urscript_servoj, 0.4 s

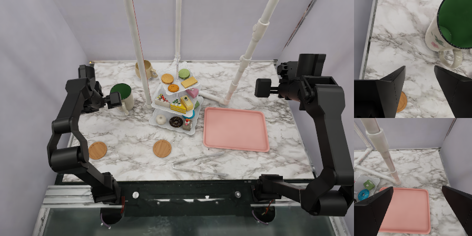R joints -2 71 83 -57 0 0, 328 -321 307, 70 -3 -71, -4 -100 1, 84. L joints 10 95 76 -55 0 -3, 355 366 128, 28 5 -96, 22 -97 2, 49. Camera -106 44 850, 49 -1 -87, -1 -100 0
servoj([-0.0397, 1.2379, 1.4491, -1.0034, 0.0063, -0.0084]) # right
rq_move(5) # right
servoj([0.1742, 1.6558, 1.3238, -0.9517, 0.0045, -0.0569]) # left
rq_move(109) # left

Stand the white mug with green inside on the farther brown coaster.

rq_move(0) # right
servoj([0.1202, 1.8806, 1.6590, -0.9982, 0.0067, -0.0767]) # left
rq_move(153) # left
